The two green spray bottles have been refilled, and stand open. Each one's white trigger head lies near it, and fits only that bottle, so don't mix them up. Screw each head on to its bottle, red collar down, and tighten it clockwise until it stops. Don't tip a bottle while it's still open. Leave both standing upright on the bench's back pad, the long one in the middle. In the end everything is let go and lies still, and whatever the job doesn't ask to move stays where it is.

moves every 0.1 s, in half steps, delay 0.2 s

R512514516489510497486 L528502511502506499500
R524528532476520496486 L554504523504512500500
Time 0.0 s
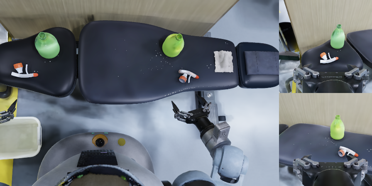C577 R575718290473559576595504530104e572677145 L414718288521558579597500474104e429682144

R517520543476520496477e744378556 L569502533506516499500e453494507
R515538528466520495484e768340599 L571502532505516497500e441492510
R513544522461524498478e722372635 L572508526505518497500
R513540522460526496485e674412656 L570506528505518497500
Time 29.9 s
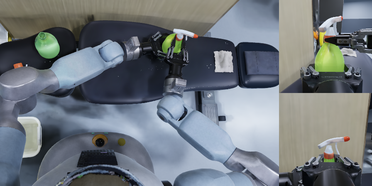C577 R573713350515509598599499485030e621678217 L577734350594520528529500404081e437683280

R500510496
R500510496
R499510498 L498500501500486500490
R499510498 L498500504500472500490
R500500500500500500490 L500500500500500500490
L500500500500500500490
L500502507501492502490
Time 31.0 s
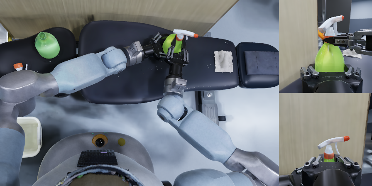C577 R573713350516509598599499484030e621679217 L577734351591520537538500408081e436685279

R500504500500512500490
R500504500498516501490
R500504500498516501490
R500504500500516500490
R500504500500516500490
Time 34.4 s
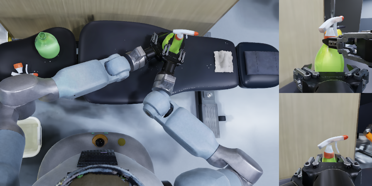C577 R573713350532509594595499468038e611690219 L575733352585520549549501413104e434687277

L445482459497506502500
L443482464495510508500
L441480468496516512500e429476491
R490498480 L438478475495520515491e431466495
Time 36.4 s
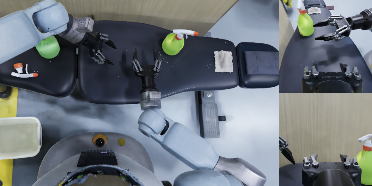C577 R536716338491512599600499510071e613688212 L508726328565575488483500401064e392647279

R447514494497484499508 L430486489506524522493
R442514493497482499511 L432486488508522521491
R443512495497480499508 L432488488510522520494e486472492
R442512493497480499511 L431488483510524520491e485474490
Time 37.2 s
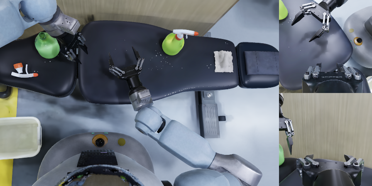C577 R512719336463514592593499537094e611690215 L478722323533592481452500412044e387633278

R444512492497482499500 L433488482513524518500
R443514490497482499500 L433488482513524518500
R444514492499482498500 L433490482513524518500
R443512490499482498500e481518511 L433492482515524517500e475458471
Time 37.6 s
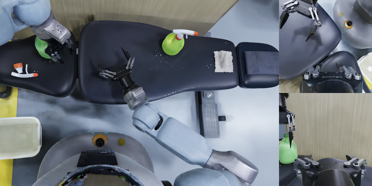C577 R501721334451516586587499549102e609692218 L464720320518597486438500421042e383627274

R444514492497482499500e478518511 L433492482515524517500e474458464
R445512494497482499500 L430494484517524516500
R446512495499482498500 L431496483515526514500
R443514495499482498500 L433500482517526513500
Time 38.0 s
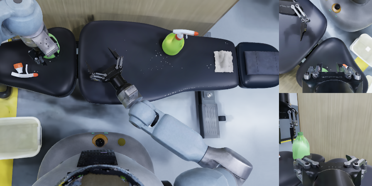C577 R489723332440517578579499561102e606695221 L449719318504600495426500433042e378620267

R441516496498482497500 L435500486519524512500
R442514497498482497500 L436504483519524512500e463490438
R443512499499480498500e471518525 L437508484519526512500e464494433
R443516502499482498500e468520524 L437514484521526511500
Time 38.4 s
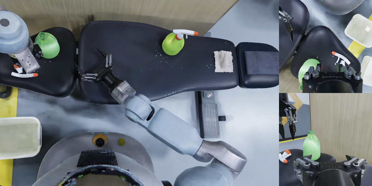C577 R477725330430518569570499571102e603697226 L434719316494599509415500447042e370619256

R449516508499484498500 L442516486520524509500
R468510505499490498500 L469512484509514504500
R470512509499492498500 L480518494505510501500
R462512507497490499500 L475524506508510502500
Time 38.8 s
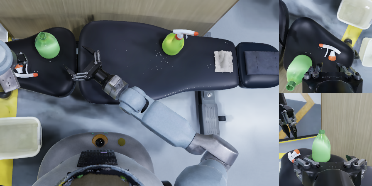C577 R466727330422519560561499579102e597700232 L422722314489596525407499462042e363620243

R465510507497492499500 L475528497507508503500
R476510510 L487526498
R479510508499496498500 L498524501
R481510507 L497520507
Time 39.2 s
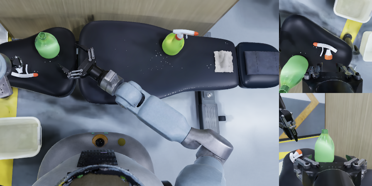C577 R460728332419520555556499583102e594701236 L417726315489595530405499468042e361622238

R485508507e483508503 L496516505
R488508503 L496514505
R490506503 L498512504
R491508505499498498500 L498512504
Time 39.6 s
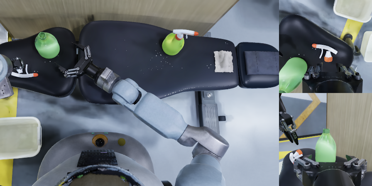C577 R457729333418520554555499584102e591702238 L417730316489595530405499469042e361623239

R489506505 L498512504
R491506505 L498510504
R491506501 L498506504
R496504500 Le498508497
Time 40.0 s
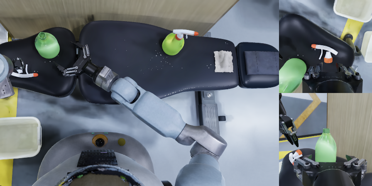C577 R456729334418520553554499584102e590702239 L416733316489595530405499469042e362623240

R497502499 Le497508495
R497504499
hold
hold
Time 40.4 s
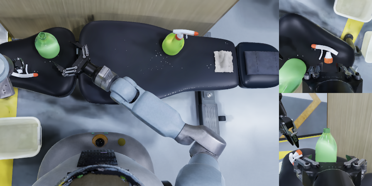C577 R455729334418521553554499584102e589703239 L416733317489595530405499468042e362625240

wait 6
L501514497511498503500
L502526496521498508500
L510540485515498505500
L511536491505500501500
L505524497503500501500
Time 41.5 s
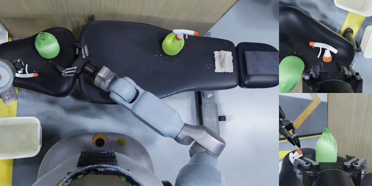C577 R455730334418521553554499584102e589703239 L415736318485590540406499466042e362626240

L499518503
L499518503
L499516505
L500514504
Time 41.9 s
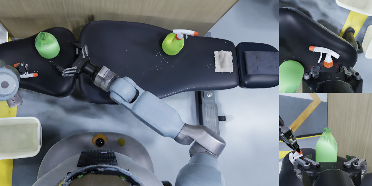C577 R455730334418521553554499584102e589703239 L416741318484589542406499466042e362628242

L500512504
L500512504
L500510504
L499508503
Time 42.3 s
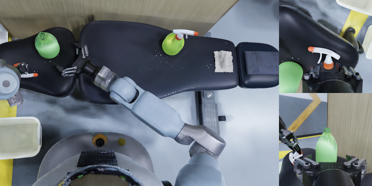C577 R455730334418521553554499584102e589703239 L415743319484589542406499466042e363628244

L501506502500500500460
L503504501500500500460
L503502501500500500471e497508495
L502500499500500500472e499506494
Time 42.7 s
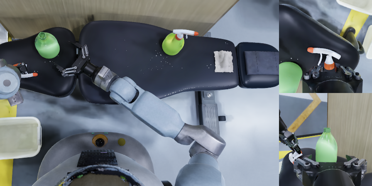C577 R455730334418521553554499584102e589703239 L415744319484589542406499466030e363629245

L502500499500500500472
hold
hold
hold
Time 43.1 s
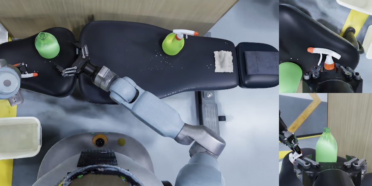C577 R455730334418521553554499584102e589703239 L415744319484589542406499466030e363629245

hold
R478504511
R456508520
R467506515
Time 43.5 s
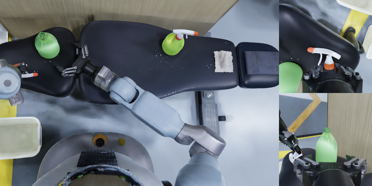C577 R454730334418521553554499584102e588703240 L415744319484589542406499466030e363630245

R476510514
R474512518
R466506518
R484506512
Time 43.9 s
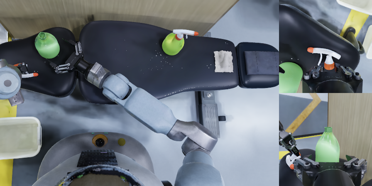C577 R447731337418521553554499584102e582705243 L415744319484589542406499466030e363630245

R489506509
R486504508
R483502510
R487502510
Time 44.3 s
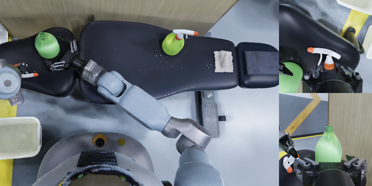C577 R443733340418521553554499584102e577706245 L415744319484589542406499466030e363630245

R490504506
R490502506
R490502506
R490500506
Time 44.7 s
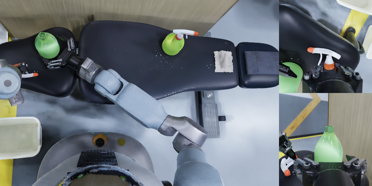C577 R441733342418521553554499584102e574706247 L415744319484589542406499466030e363630245

R494500501
R497500499501498502460
R499500498500498500460
R500502500500500500460
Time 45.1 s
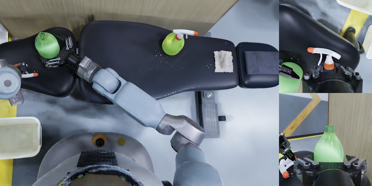C577 R439733343418521553554499584098e573706248 L415744319484589542406499466030e363630245

R500500500500500500460
R500500500500500500460
R500500500500500500460
hold
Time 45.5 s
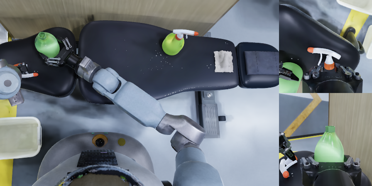C577 R439733343418521553554499584081e573706248 L415744319484589542406499466030e363629244

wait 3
R503492501500502500490 L502470499498496497490
R504484500500504500490 L504442500495494496490
R506480499 L505436509499496498490
R517462497501510502490 L513446506492488495490
R530448496501518502490 L519454500485476490490
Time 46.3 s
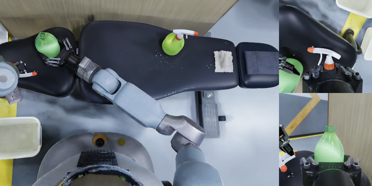C577 R439733342419522554555499584081e573706247 L416738319484591539407499464030e363628243

R543452486502520503490 L524454513485472490490
R555466483502520503490 L524462513482470490490
R566482481501518502490 L528468511483470487490e518496538
R566484481502516503490 L529470513485470486490e517498532
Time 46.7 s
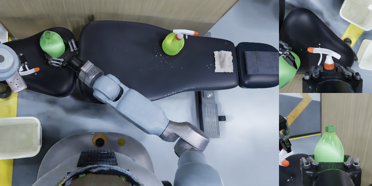C577 R447727341426522564565499576081e577707241 L420730317484596524414499449030e364625247

R567484483502514503490 L531476509485468486490
R567486483502514503490 L531478509485468486490
R568484485504514502490 L534478510485468483490
R565486484503512501490 L536480509487468482490
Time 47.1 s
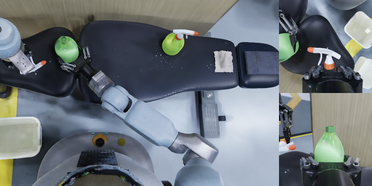C577 R461727338434522572574499568081e585707231 L427724317491599509427499431030e368624254

R565486484501512502490e528492446 L539482507489468481490e509488515
R566484486502514503490e524492443 L541484506488470479490e510486513
R567486483502514503490 L537482508489470481490
R568488485501514502490 L537482508490468480490
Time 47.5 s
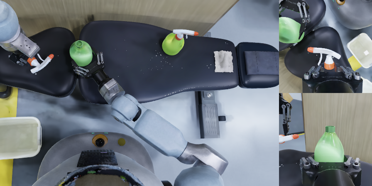C577 R475727335442522578580499560081e592705222 L436720317505600497444500417030e370623258

R568488485501514502490 L544482506491468477490
R568488485501516502490 L545484505491468477490
R566496486501520502490e508492444 L545486505494468478490
R562498486504522502490e495498442 L547486504495468477490
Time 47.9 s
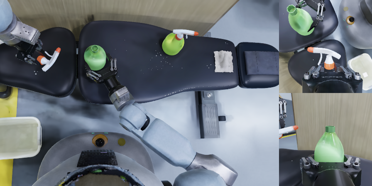C577 R490727331450522584586499551081e597702212 L446717317521597492464500407030e370624258

R542508489502520503490 L547484500495470477490
R526514493501516502490 L548484499497470476490
R512516497501510502490 L548484499499470475490
R509518499501506502490 L547486497500470477490
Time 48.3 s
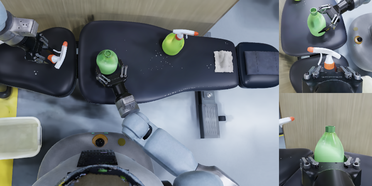C577 R501729329463521590592499538081e597701204 L456713318539592495487501401030e368627254

R504514500 L549484496500470477490
R502512499 L551484495502470476490
R498506501 L549486496503470477490
R497506499 L550486493504472476490e486508466
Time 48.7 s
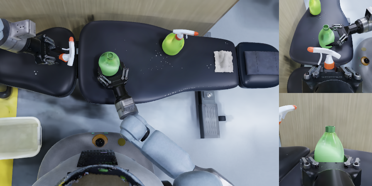C577 R503733329466521592594499535081e595702202 L466709319555583507510501401030e365631247

R497504499 L550486493507472477490e488506468
R497504499 L547488493505472478490
R497504499 L548486490507472477490
R497504499 L547486493510472478490
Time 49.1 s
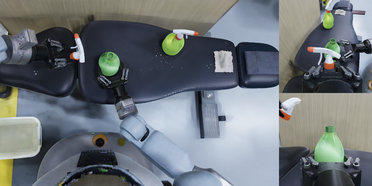C577 R503733329467520592594499534081e595702202 L476706320565572524532502405030e362634241

R497504499 L548488490511472479490
R497504499 L549490492511472479490
R499504498 L546492491511472479490
R499504498 L546494491511472479490
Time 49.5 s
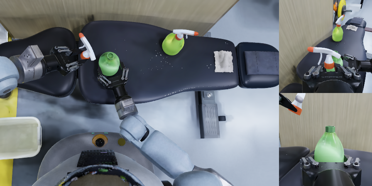C577 R503733329467520592594499534081e595702202 L485702321568558545553503415030e361638237

R499504498 L545498489512474481490
R499504498 L543500493515474482490
L541504494515472482490
L539508495514472485490
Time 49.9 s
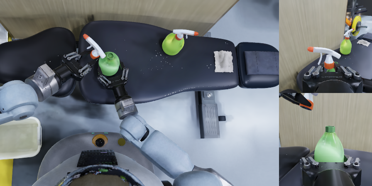C577 R503733329466520592594499534081e595702202 L493699322563542565571504429030e364645241

L537514496515472486490
L533518501517472485490e566610535
L526530505514476489490e566604521
L519534512511478491490
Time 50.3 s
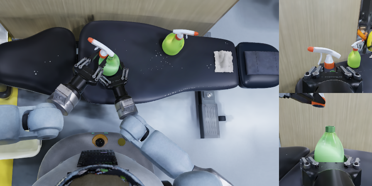C577 R503734329466520592594499534081e595702202 L500699323551525582584504446030e373661251

L511526510507486496490
L507524508502494499490
L503520510
L503518510
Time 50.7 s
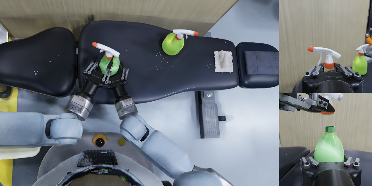C577 R502734329466520592594499534081e595702202 L503703324542516589590502457030e383675254

L502516508500498500490
L501514506
L501512506500498500490
L502512508
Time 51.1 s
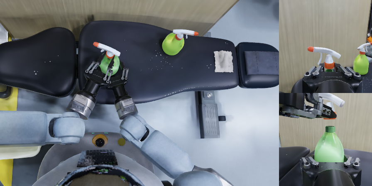C577 R502734329466520592594499534081e595702202 L504706326541516590591502458030e385677254

L501512506503498501490
L499508505
L498508501
hold
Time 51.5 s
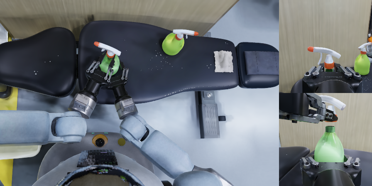C577 R502733329466520592594499534081e595702202 L505707327540514590591502459030e386678255

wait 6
L501504497
L500506496497500499490
L500512496
L500512500
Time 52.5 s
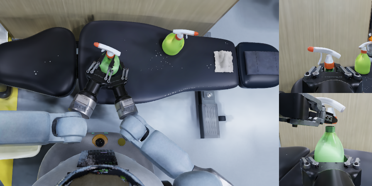C577 R502734329466520592594499534081e595702202 L505708327540515590591503459030e386679255

L501516502
L501516502
L500518500
L500518500
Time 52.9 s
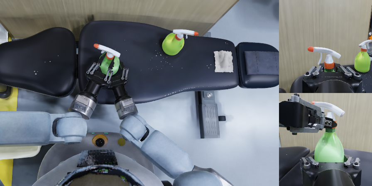C577 R502734329466520592594499534081e595702202 L504711327540516590591502459030e387679254

L499520498498500501490
L499522498
R496502498499484498490 L501522497
R494502494499468498490 L500522496496500505490
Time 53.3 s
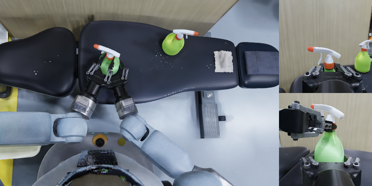C577 R502734329466520592594499534081e596702202 L504712327540514591591501460030e387680254

R493502492499460498490 L500522496496500505490
R493502492499458498490 L499520494495502503490
R493504492499458498490 L499520494
R494504494500460500490e534470533 L499518494e499506491
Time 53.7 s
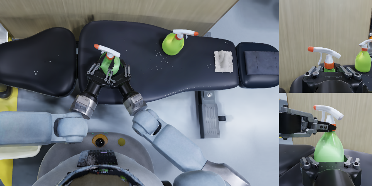C577 R502733329447520583584499554081e605695207 L505712327540514591592502460030e387680254

R493504492500460500490e524476532 L499516494
R496504493499460498490 L498516497
R496504493499460498490 L500514496
R497504495501460497490 L500512496
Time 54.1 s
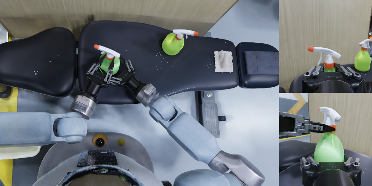C577 R501733328425520564565499576081e613689215 L505713327540515590591501459030e387681253

R497504495502460499490 L498512497
R497504495500460500490 L498512497
R497504495499460498490 L498510497
R497504495499460498490 L496512498
